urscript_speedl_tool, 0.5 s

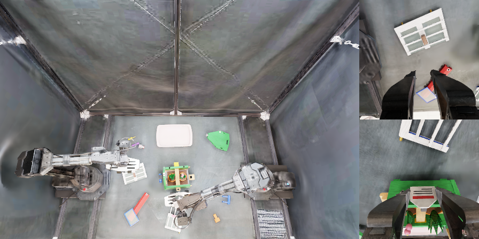R 26 1165 127, -3 96 26, -100 -1 -10, 35. L -238 1077 232, 0 100 0, 100 0 0, 21. Camera 1243, 2 90 44, 100 -3 0

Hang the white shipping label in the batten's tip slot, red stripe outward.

speedl(in_tool([-0.014, -0.002, 0.025, 0.00, 0.00, 0.00]), a=5) # right
rq_move(255) # right
speedl(in_tool([0.000, 0.000, 0.000, 0.00, 0.00, 0.00]), a=5) # left
rq_move(166) # left
